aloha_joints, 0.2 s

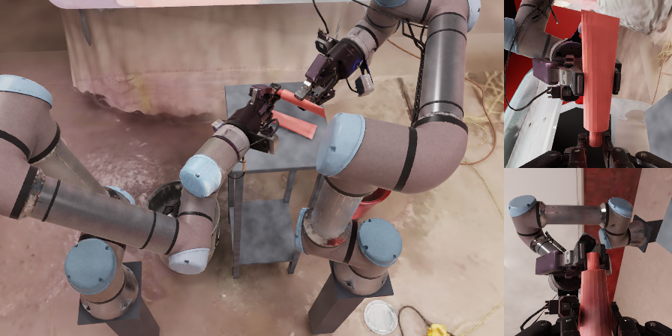R joints 70 -93 89 -12 -60 109, 255 -163 1117, -61 75 -24, 1 -30 -95, 35. L joints -10 -102 132 -197 -28 -113, 292 -104 1105, 79 -60 -11, -20 -8 -98, 20. Camera -396 54 1892, 52 -9 -85, -10 -99 4
[-0.179, -1.775, 2.312, -3.433, -0.489, -1.967, 0.23, 1.218, -1.625, 1.549, -0.207, -1.049, 1.908, 0.40]

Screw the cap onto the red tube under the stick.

[-0.205, -1.805, 2.332, -3.404, -0.457, -1.986, 0.37, 1.218, -1.625, 1.549, -0.207, -1.050, 1.908, 0.00]
